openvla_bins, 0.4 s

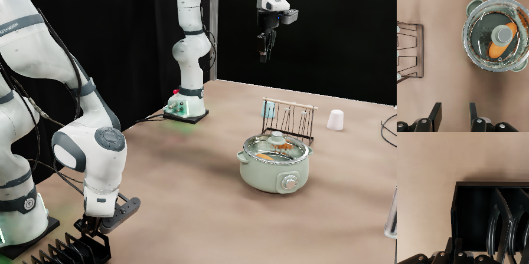R -293 277 1035, -28 76 59, -57 36 -74, 4. L 247 -276 1379, 0 91 42, -47 37 -80, 36. Camera 761, 0 -91 -42

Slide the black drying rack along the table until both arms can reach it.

152 111 163 127 126 127 0 128 128 128 128 128 128 104
